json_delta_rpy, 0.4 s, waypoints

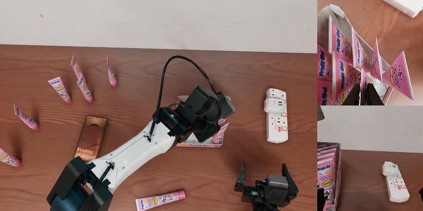R 242 -267 196, 99 -12 -6, -11 -98 15, 96. L 392 -148 148, 36 -55 -75, -86 -50 -4, 6. Camera 75 -4 878, 44 2 -90, 4 -100 0

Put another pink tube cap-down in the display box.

{"right": {"position": {"x": 0.0, "y": 0.2, "z": 0.0}, "rotation": {"roll": 0.0, "pitch": -0.1, "yaw": 0.1}}, "left": {"position": {"x": 0.1, "y": -0.1, "z": 0.0}, "grip": 0.21}}
